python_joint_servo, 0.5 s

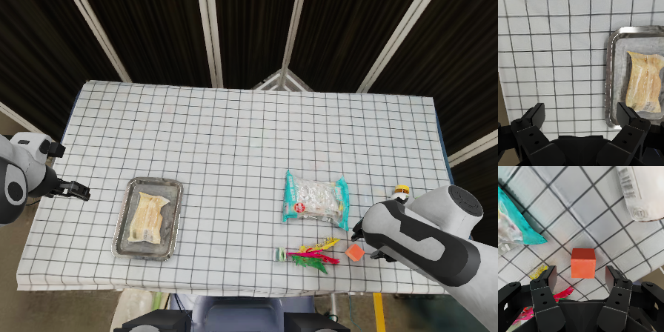R joints -2 -5 -22 -162 6 144 -31, 291 -360 74, -17 18 -97, -68 -74 -2, 58. L joints 2 -11 25 -148 7 138 -20, 385 444 182, 0 0 -100, -6 -100 0, 85. Camera 210 -6 865, 37 -2 -93, 2 -100 3
right.servo_j([-0.029, -0.080, -0.385, -2.822, 0.106, 2.516, -0.548])
right.gripper.move(0.058)
left.servo_j([0.043, -0.195, 0.431, -2.584, 0.124, 2.401, -0.352])
left.gripper.move(0.085)

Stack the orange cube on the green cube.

right.servo_j([-0.008, 0.084, -0.357, -2.823, 0.261, 2.643, -0.655])
